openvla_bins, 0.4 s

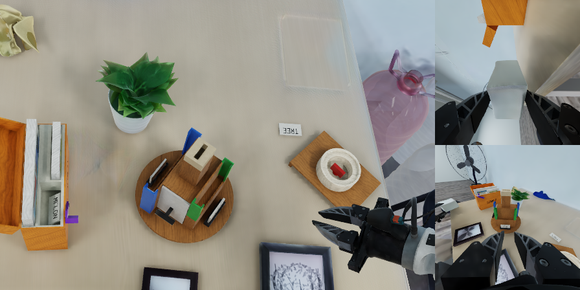R 195 140 1047, -83 -21 51, 49 -73 48, 20. L -392 398 987, -69 -69 22, -19 46 87, 54. Camera 1170, 19 -46 -87

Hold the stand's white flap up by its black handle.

128 128 128 128 128 128 67 130 124 120 128 128 128 41
